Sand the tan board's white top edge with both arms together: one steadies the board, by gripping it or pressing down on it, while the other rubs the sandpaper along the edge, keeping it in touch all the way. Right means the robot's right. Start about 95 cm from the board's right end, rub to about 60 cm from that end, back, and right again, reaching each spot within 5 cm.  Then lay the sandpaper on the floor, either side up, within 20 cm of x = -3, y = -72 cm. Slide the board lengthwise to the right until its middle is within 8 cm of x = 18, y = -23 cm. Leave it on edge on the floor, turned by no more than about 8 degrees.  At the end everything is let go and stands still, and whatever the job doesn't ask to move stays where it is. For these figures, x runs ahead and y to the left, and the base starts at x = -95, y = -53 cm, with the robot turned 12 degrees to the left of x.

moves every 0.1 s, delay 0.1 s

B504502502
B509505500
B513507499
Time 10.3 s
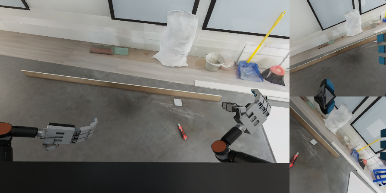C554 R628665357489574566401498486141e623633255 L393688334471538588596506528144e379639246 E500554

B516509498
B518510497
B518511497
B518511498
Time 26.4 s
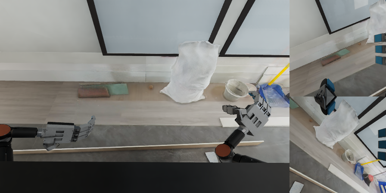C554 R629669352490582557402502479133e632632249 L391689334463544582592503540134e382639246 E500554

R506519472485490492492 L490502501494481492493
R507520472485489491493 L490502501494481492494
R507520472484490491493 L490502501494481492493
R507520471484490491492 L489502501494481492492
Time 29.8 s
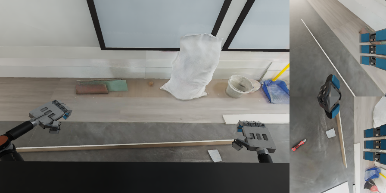C554 R637696314519597486428504431087e665616230 L372692336450586489494509599077e403638248 E500554

R500517501e500517500 L500517500e499517501
R500517500e500517500 L500518500e499517501
R500517500e501517500 L500518500e499517501
R500517500e500517500 L500517500e499518501
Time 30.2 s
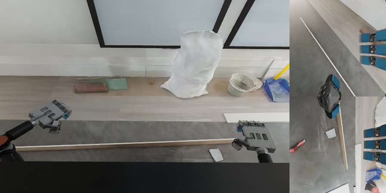C554 R637696314519597486428504431087e665616231 L372692336450586489494509599077e403638248 E500554

R500517500e500517500 L500517500e499517501
R500517500e500517500 L500517500e499517501
R500517500e500517500 L500517500e499517501
R500518500e500517500 L500518500e499518501
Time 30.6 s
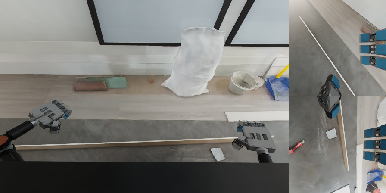C554 R637696314519597486428504431087e665616231 L372692336450586489494509599077e403638248 E500554

R500518500e500517500 L500517500e499518501
R500517500e500517500 L500517500e499518501
R500517501e500517500 L500518500e499517501
R500517501e500517500 L500518500e499517501
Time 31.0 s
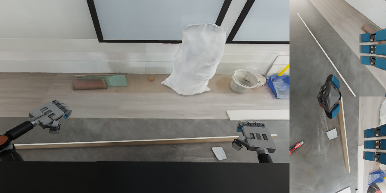C554 R637696314519597486428504431087e665616231 L372692336450586489494509599077e403639248 E500554

R500517500e501517500 L500517500e499517501
R500517500e501517500 L500517500e499518501
R500517500e500517499 L500517500e499518501
R501517500e500517499 L500517500e499517501
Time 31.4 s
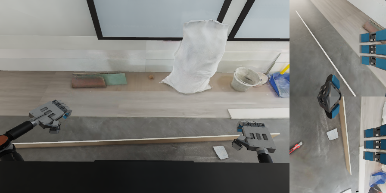C554 R637696314519597486428504431087e665616231 L372692336450586489494509599077e403638248 E500554

R501518500e500517500 L500517499e499517501
R500518500e500517500 L500518499e499517501
R499517500e500517500 L500518500e499517501
R500517500e500517500 L500517500e499517501
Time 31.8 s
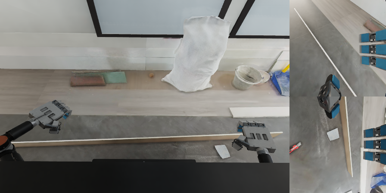C554 R637696314519597486428504431087e665616230 L372692336450586489494509599077e403638248 E500554

R500517501e501517500 L500517500e499518501
R500517501e500517500 L500517500e499518501
R500517500e500517500 L500517500e499517501
R500517500e500517500 L500517500e499517501
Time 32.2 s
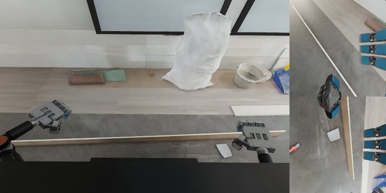C554 R637696315519597486428504431087e665616231 L372692336450586489494509599077e403639248 E500554

R500518500e500517500 L500518500e499518501
R500518500e500517500 L500518500e499518501
R500517500e500517500 L500517500e499517501
R500517500e500517500 L500517500e499517501
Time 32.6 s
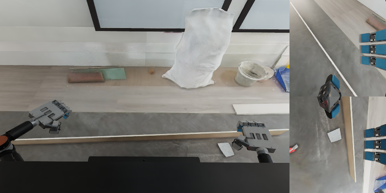C554 R637696314519597486428504431087e665616231 L372692336450586489494509599077e403638248 E500554

R500517500e500517500 L500517500e499517501
R500517500e500517500 L500518500e499518501
R500517500e500517500 L500518500e499518501
R500518500e500517500 L500517500e499518501
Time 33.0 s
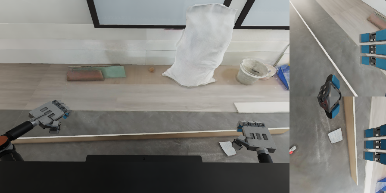C554 R637696314519597486428504431087e665616231 L372692336450586489494509599077e403638248 E500554

R500518500e500517500 L500517500e499517501
R500517500e500517500 L500517500e499517501
R500517500e501517500 L500517500e499517501
R500517500e500517500 L500518500e499518501
